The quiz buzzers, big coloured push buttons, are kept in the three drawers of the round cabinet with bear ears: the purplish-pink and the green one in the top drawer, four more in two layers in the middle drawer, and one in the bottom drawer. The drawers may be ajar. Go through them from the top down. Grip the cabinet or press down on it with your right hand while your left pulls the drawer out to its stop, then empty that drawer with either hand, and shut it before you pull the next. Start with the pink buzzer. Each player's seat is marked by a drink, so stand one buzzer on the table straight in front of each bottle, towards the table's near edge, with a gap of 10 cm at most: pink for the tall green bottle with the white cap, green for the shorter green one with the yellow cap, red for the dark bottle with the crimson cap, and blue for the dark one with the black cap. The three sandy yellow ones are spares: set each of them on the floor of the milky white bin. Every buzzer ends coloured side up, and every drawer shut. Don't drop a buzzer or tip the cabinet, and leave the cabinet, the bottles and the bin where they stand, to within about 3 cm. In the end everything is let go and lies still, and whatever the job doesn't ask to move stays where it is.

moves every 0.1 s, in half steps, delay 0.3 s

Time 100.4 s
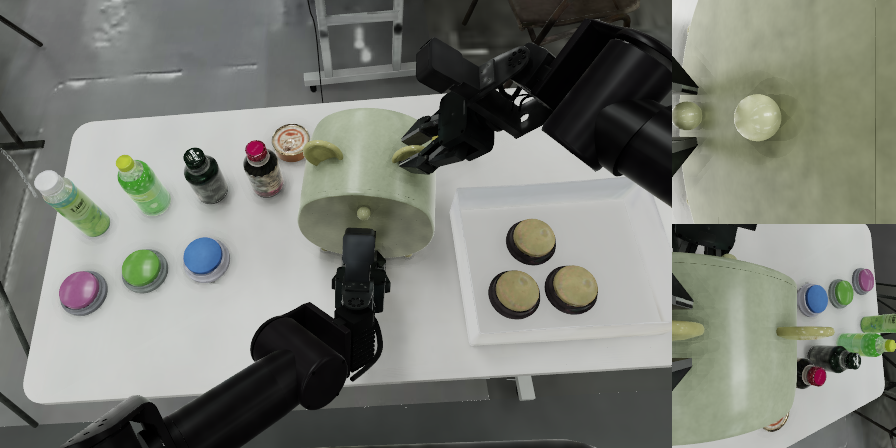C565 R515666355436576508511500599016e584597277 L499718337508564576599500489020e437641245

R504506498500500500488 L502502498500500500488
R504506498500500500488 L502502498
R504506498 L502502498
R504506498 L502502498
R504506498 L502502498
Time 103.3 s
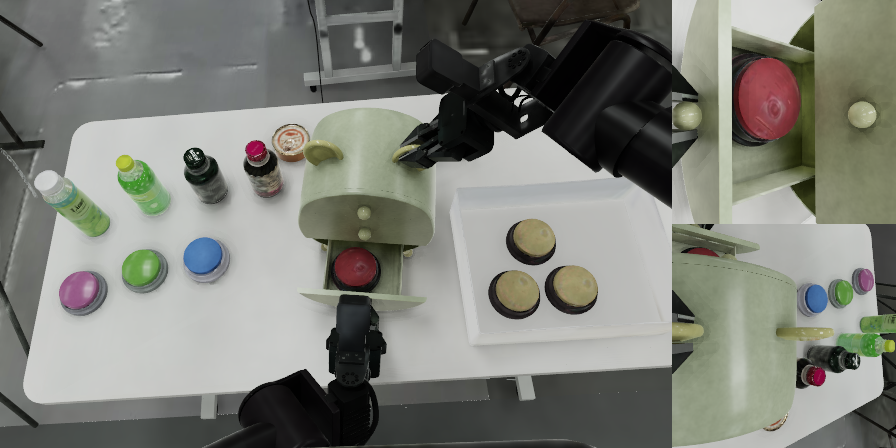C565 R515666355436576508511499599014e585597276 L496718310508564577599500489020e425644230

L498500496500500500516
L496498502500500500505
L494498502
L494496504
L494496504
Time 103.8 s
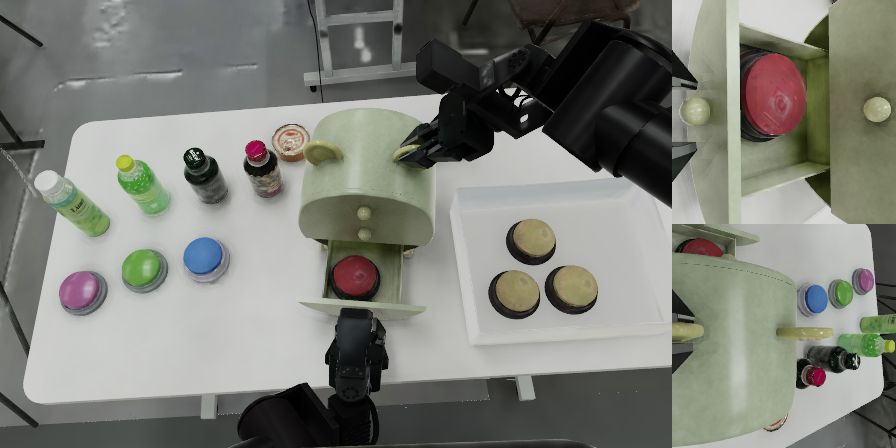C565 R515666355436576508511499599014e585597276 L497719306509565576599500488039e424644228

L496496504
L494498506
L494498506
L494498504
L496496504
L496496504
L494496506
L496496506
L496496504
L494498504
L494498504
L496496504
L496496506
L494498504
L494478494
L493458484
L493434490484498501518
L492418501468498502518
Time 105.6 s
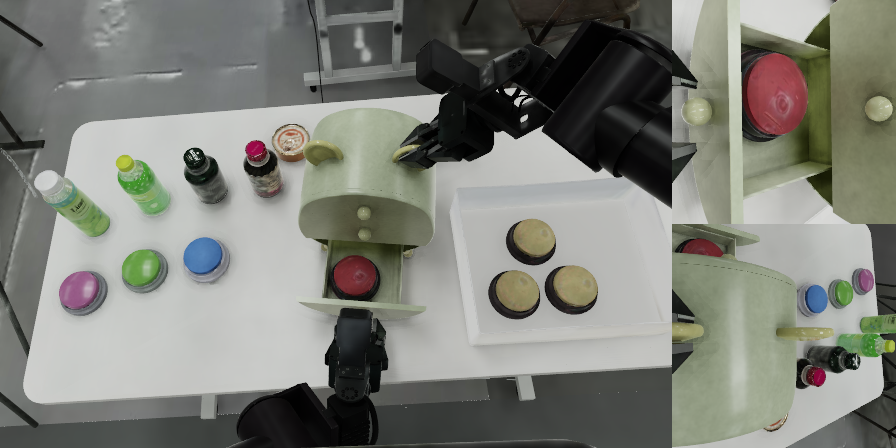C565 R515666355436576508511499599014e585597276 L496717306509565576599501488039e422644230

L493414547470496500525
L493436569468492500517
L492464589470488502519
L494482605474488502512
L492500583486490501508
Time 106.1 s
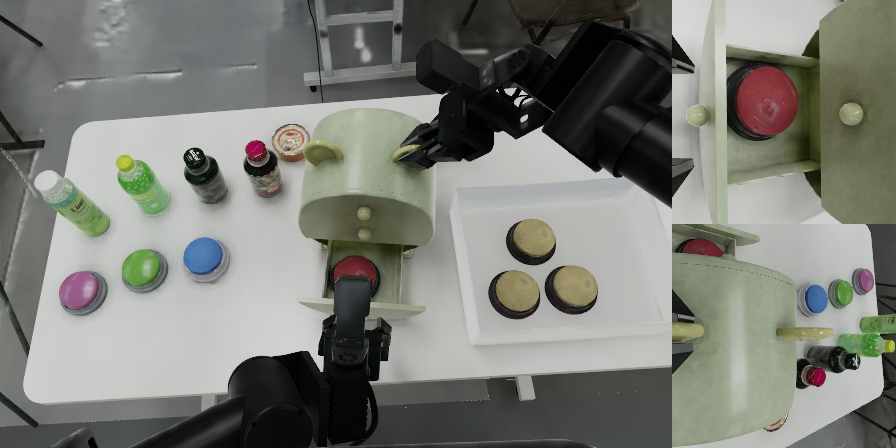C565 R515666355436576508511499599014e585597276 L495704306506584554599500490068e419640237

L494508561498494500500e530492530
L498510524
L497500512
L497496508
L495496508
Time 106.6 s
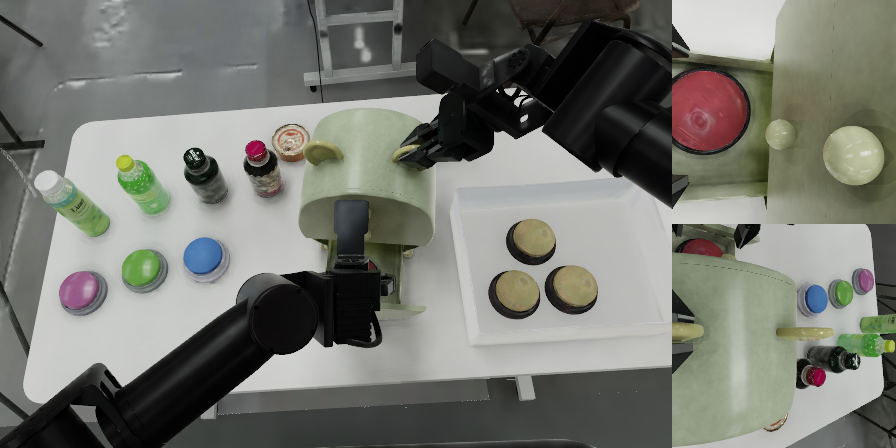C565 R515666355436576508511499599014e585597276 L495705321502590543600500495080e427638249

L496494506
L496494506
L496496506
L496496506
L496496506
L496496506
L496496506
L496496506
L496498504
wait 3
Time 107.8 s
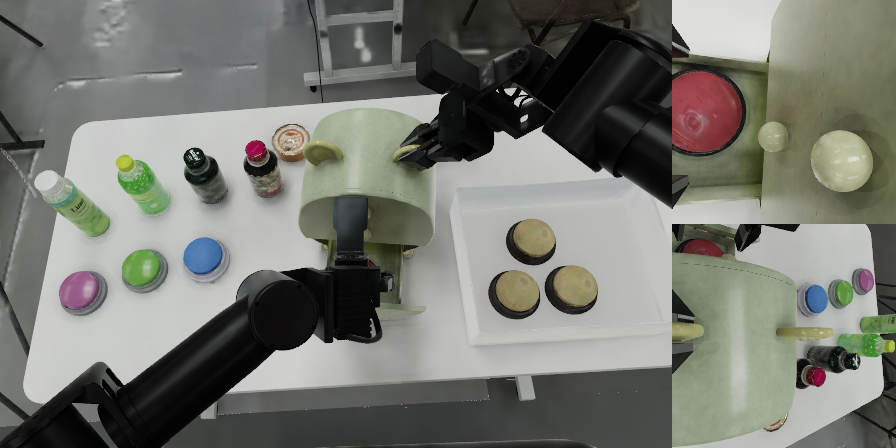C565 R515666355436576508511499599014e585597276 L495704322502590544600500495080e428637250

L499514508
L499530516
L499534516
L501530514
L501524512
L503520508
L503518508
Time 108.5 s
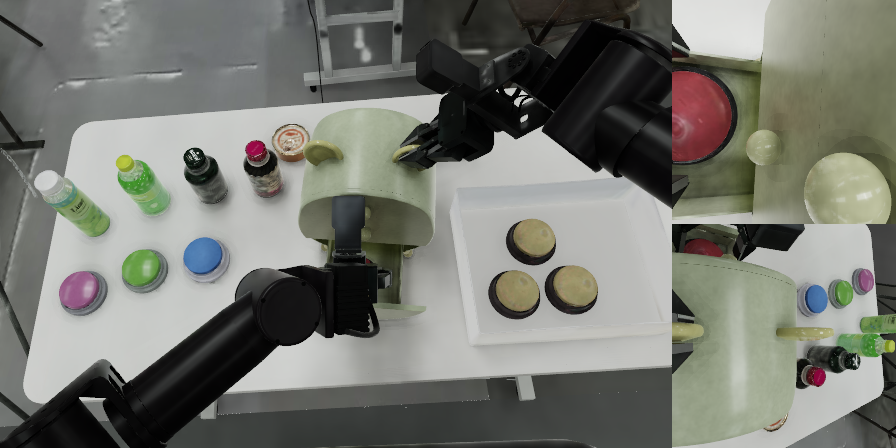C565 R515666355436576508511499599014e584597276 L494710326502590544600500496080e429637251

L505518508
L502510504500500502475
L502502500500500500475e499494510
L502500500500500500482e497494510
L498500502500500502481
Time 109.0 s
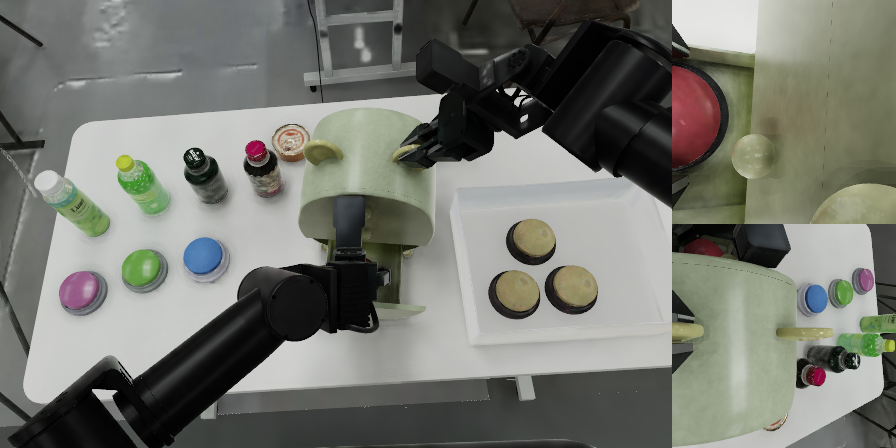C565 R515666355436576508511499599014e584597276 L494714328502590544600500496075e432637252

L500500500500500500481
hold
hold
hold
hold
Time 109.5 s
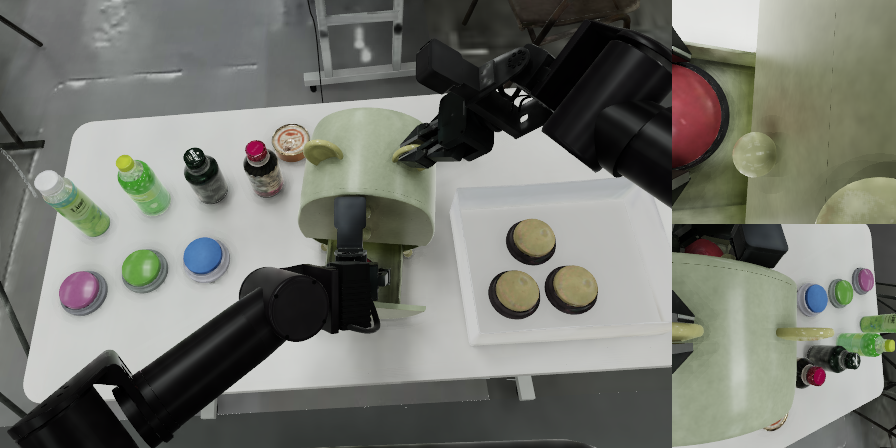C565 R515666356436576508511499599014e584597276 L494714328502590544600500496075e431636253

L500500500500500500514
L500500500500500500506
hold
hold
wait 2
L500496500
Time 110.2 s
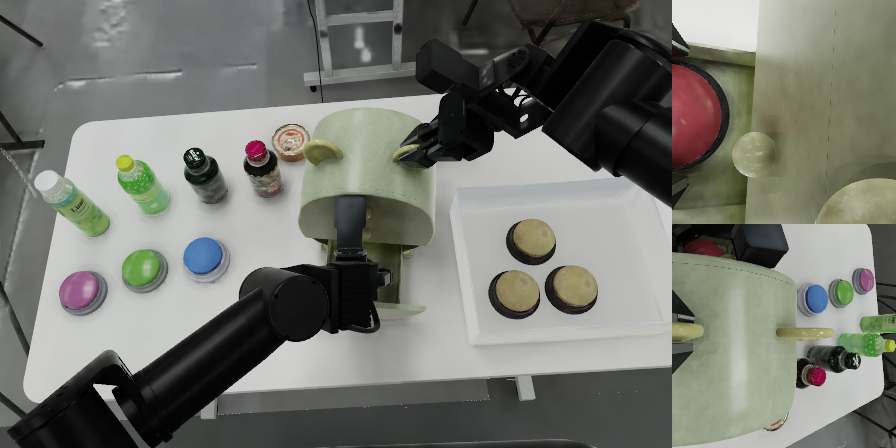C565 R515666356436576508511499599014e584597276 L494714328502590544600500496081e431636253

L500494500
L500496500500500500475
L500498500500500500475
L500498500500500500482
L500500500500500500486
L500500500500500500486
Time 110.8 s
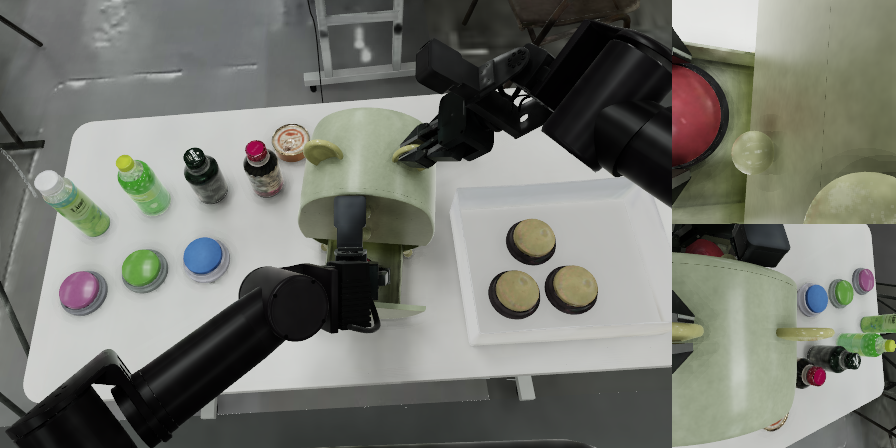C565 R515666355436576508511499599014e584597276 L494714328502590544600500496071e431636253

L500500500500500500486
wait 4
R500500500500500500524 L500486500
R500500500500500500524 L500472500
R498496502500500500519 L500454502
R494490504502500502505 L500444504
R510474503 L482446507
R524458500 L463452509
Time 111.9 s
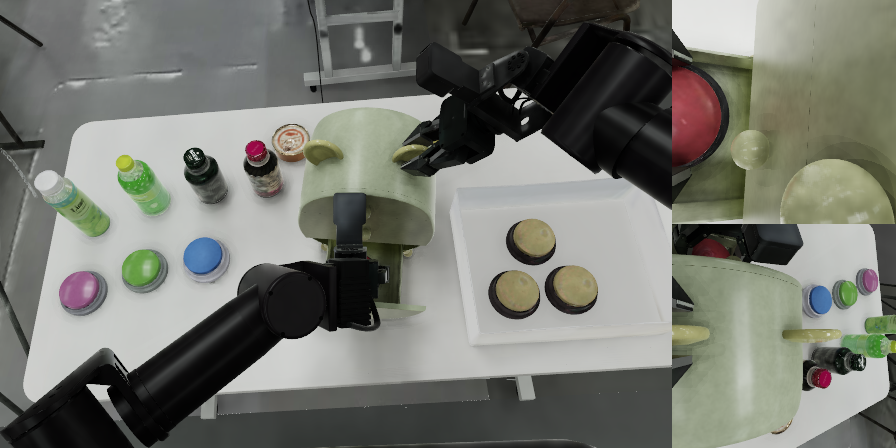C565 R515667355437577507511500599035e585596276 L494709327502590543600500496071e428635253

R538442501502500502507 L426466509
R540436501502500502507 L409476511
R536442503502500502507 L378488509
R530450502 L366494508
R512468501 L367506520
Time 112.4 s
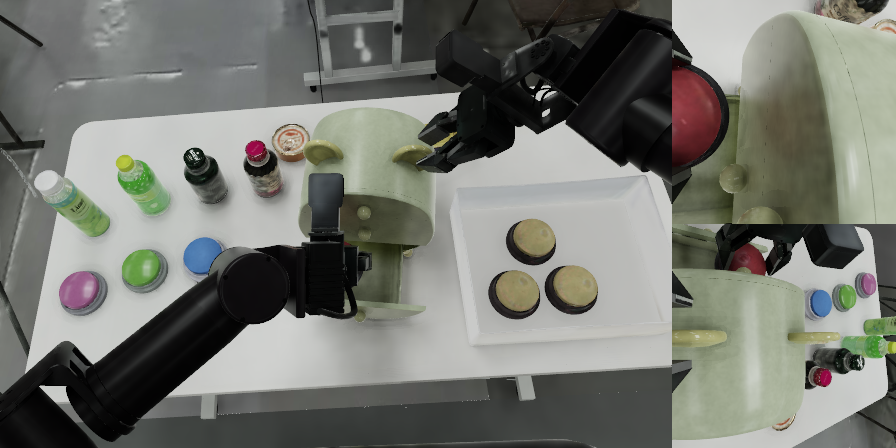C565 R522661354437577507511501599039e590594275 L484699329503590544600499495071e420633253

R500480504 L380514531500500502490
R492488503 L426534556
R494490502 L464548579500500502490
R494490502 L503564572
R494490502 L507572562
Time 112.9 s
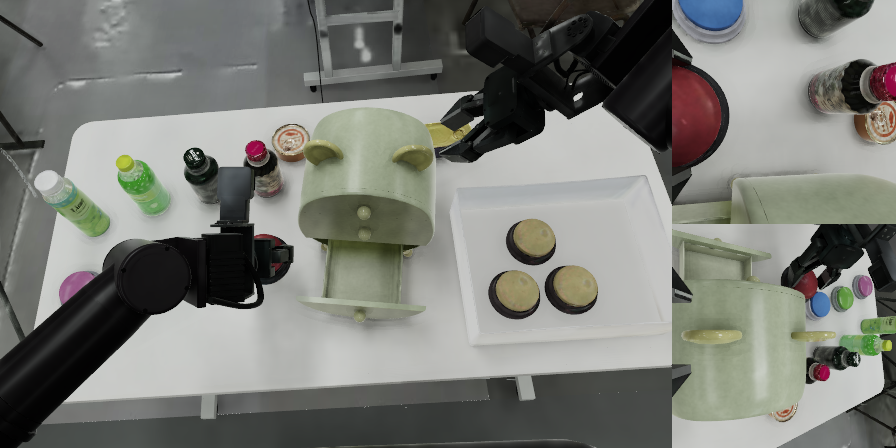C565 R527654354437577507512501599044e595590273 L452702337502590544600500495071e405626251

R494490502 L506568532
R494490502 L503558510
R496492504 L500544500
R498494502 L502534498
L502516500500500502514
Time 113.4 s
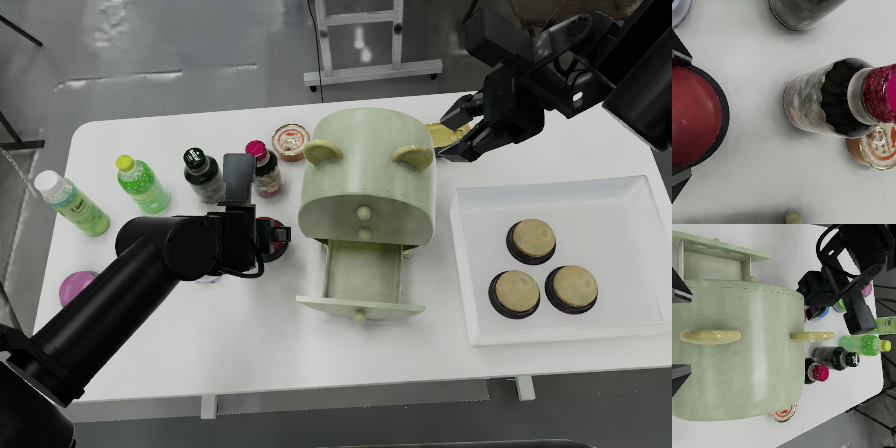C565 R527653354436577507511500599044e595590273 L453718349503590544600499494071e416626260

L502504500500500502510
L502500502500500500508
hold
hold
hold
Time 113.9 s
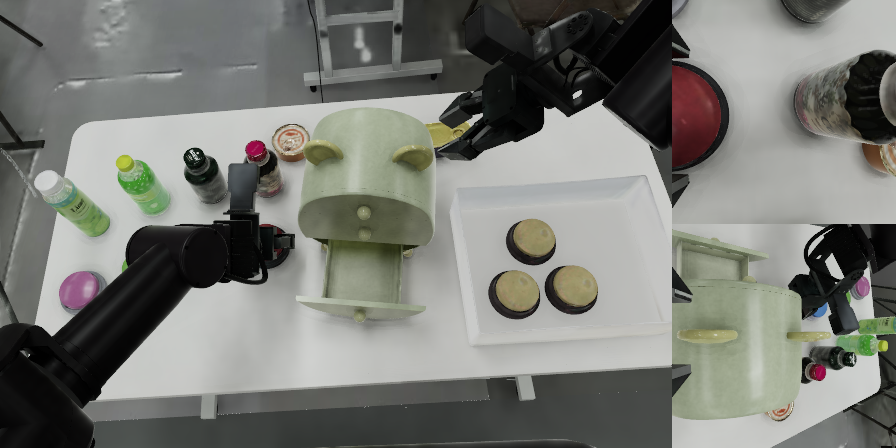C565 R526653354436577507511500599044e595590273 L453722348502590544600500495080e419627261

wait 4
L500480500
L500460500
L498442496
L497434490502502500500
L497454456510506497493
L496478422516508497493
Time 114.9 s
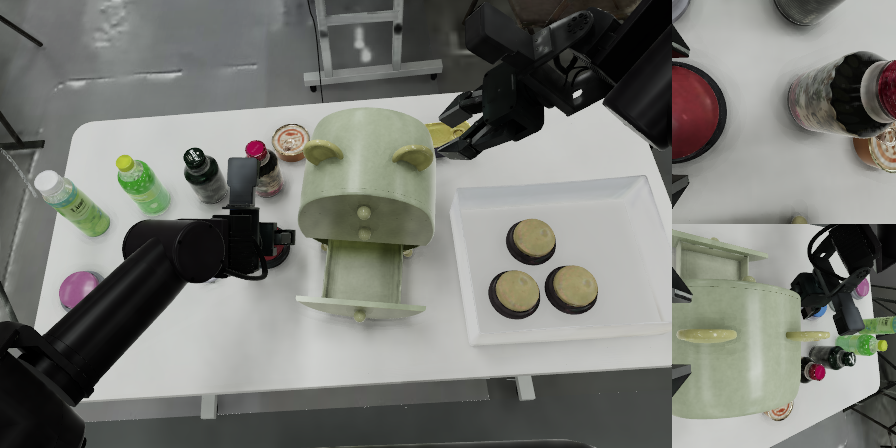C565 R526653354436577507511500599044e595590273 L454717348502590544600500494080e416626259

L495506378516510499486
L496512362518512499490
L505518351520514497484
L515522348520514497489e453500383
L548528366516508497486e491520404
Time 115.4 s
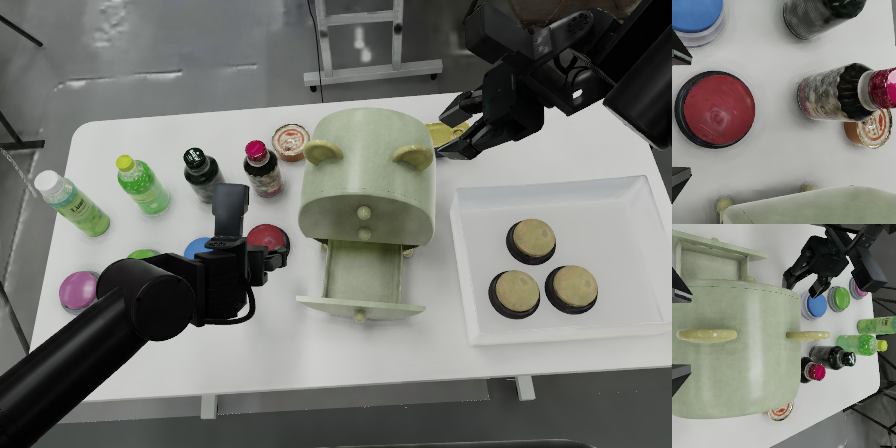C565 R526653354436577507511500599044e595590273 L453708333506583555599500489069e400627244

L574530386514502497491
L611528426514498495491
L627532451510494495495
L632528472508492495495
L627526481508492497500
